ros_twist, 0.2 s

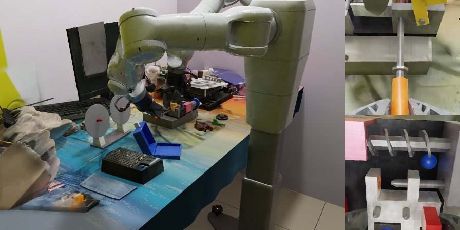R 421 -12 78, 18 0 -98, 2 100 1, 52. L 392 116 68, -1 -66 -75, -100 2 0, 12. Camera -335 999 522, 55 -75 -36, -81 -59 -1

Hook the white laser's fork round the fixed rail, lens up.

right_twist: {linear: {x: 0.000, y: 0.000, z: 0.000}, angular: {x: 0.00, y: 0.00, z: 0.00}}
right_gripper: {position: 0.011}
left_twist: {linear: {x: 0.000, y: -0.022, z: 0.000}, angular: {x: 0.00, y: 0.00, z: 0.00}}
left_gripper: {position: 0.000}
